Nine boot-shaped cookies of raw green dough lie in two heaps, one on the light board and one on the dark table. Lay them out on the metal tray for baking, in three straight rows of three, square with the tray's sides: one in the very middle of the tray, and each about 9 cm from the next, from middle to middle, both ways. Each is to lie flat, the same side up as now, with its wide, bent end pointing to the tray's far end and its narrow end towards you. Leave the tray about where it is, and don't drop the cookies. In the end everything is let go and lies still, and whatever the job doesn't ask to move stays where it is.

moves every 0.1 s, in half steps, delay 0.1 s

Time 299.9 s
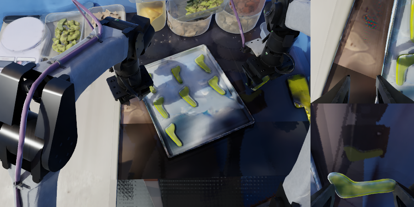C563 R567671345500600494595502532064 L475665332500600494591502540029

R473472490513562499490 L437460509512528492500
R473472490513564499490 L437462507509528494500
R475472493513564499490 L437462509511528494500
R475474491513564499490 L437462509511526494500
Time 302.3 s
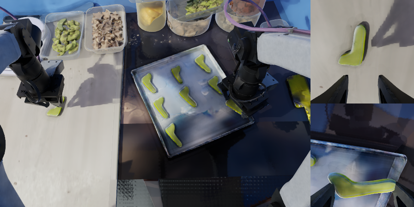C563 R546671326500600495548496412064 L423664329501600492600498495033

R498484512510518500490 L493480513509510498500
R498482512510512500490 L497480514509506498500
R498482510510508500490 L497480514509504498500
R498482510508506502490 L498480512508504500500
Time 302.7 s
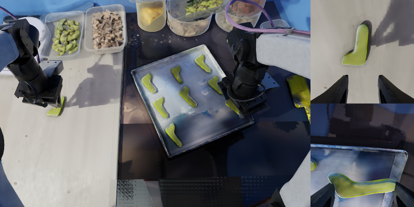C563 R546671326500600496544496410064 L422664329501600492600498493033

R500482510508504502490 L497480514508504500500
R500484510508502502490 L498480512508502500500
R500490508506502501490 L498480512508502500500
R501494506 L500482510508500500500
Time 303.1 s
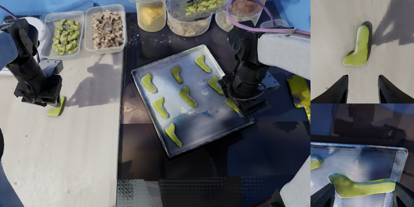C563 R546669327499600499543499410064 L422664329501600493600499491033

L500484508506500499500
L503486507
L502492502
L502498500
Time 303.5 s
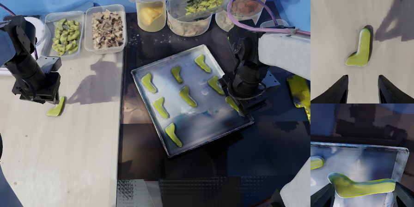C563 R546669327499600500542500409064 L421662331501600496600499491033

hold
L502502498
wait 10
R500514502 L499524504500504500500
R502524502500504500490 L500542508500508500500
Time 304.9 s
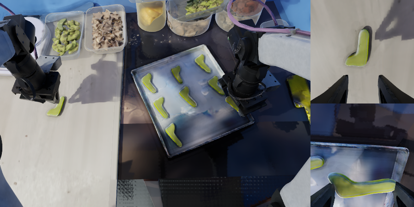C563 R545669328499600501542501409064 L422662331501600497600499491033

R502530500 L500548510500510500500
R503536495496506499490 L500558508496510499500
R502540488494506499490 L502562509494512499500
R503540486492506498490 L503562507494512499500
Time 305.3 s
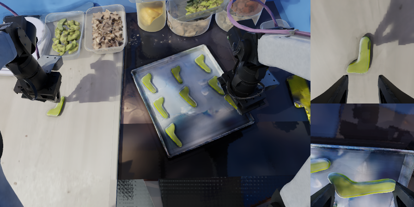C563 R545671329499600503541503409064 L421666333501600498599499487033

R505536487494506499490 L503554505494510499500
R505536487494504499490 L504548501496508499500
R503536484494504499490 L505546497496506499500
R503538484492504498490 L503548495494504499500
